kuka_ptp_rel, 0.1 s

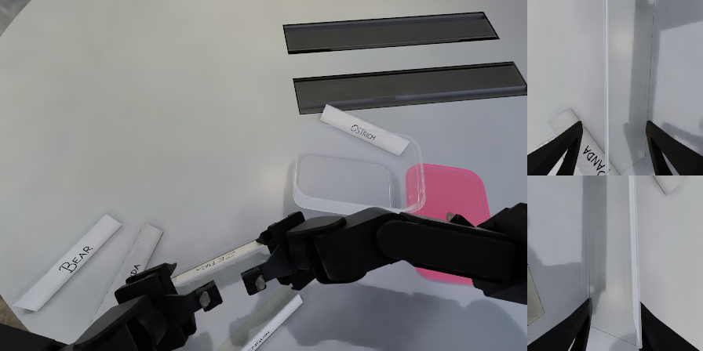R joints -73 35 86 -114 -51 33 50, 337 -13 60, 10 53 -84, 86 37 34, 40. L joints 83 -44 -118 148 41 45 -76, 280 134 71, 46 -14 -88, -84 -40 -38, 62. Camera 271 2 562, 39 -2 -92, -1 -100 2

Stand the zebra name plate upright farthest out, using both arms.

R: PTP_REL {A1 0.00, A2 -0.01, A3 -0.02, A4 -0.01, A5 -0.08, A6 -0.01, A7 0.02}
R: GRIP(0.0)
L: PTP_REL {A1 -0.13, A2 -0.09, A3 0.02, A4 0.00, A5 -0.06, A6 -0.08, A7 0.02}
L: GRIP(63.2)
